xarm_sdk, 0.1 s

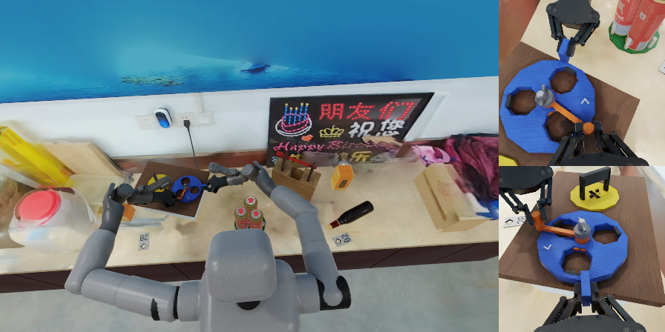R 530 195 153, 3 90 -44, 100 -3 1, 10. L 462 315 172, 23 -68 -70, -95 -33 1, 14. Camera -85 -13 1249, 55 -1 -83, -5 -100 -2
right.set_servo_cartesian([529.6, 195.1, 153.3, 179.3, -63.9, 89.1])
right.set_gripper_position(117)
left.set_servo_cartesian([462.2, 314.6, 172.4, 179.4, -45.6, -70.6])
left.set_gripper_position(163)

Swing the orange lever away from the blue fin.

right.set_servo_cartesian([529.6, 195.1, 153.3, 179.3, -63.8, 89.2])
right.set_gripper_position(0)
left.set_servo_cartesian([463.8, 318.2, 172.4, 179.8, -45.3, -70.3])
left.set_gripper_position(0)
